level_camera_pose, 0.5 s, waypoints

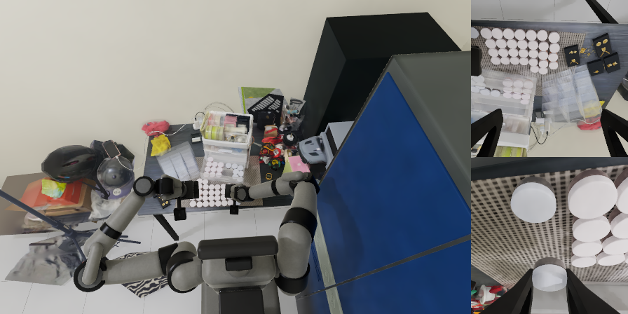R -16 1201 563, 4 89 46, -100 1 8, 28. L -225 938 432, -3 95 31, -100 0 -9, 89. Camera 1255, -1 84 54, 100 2 0
R496800391504589546400501508028 L444735358497595531400500491089

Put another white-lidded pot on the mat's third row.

R496805394504589546400500508023
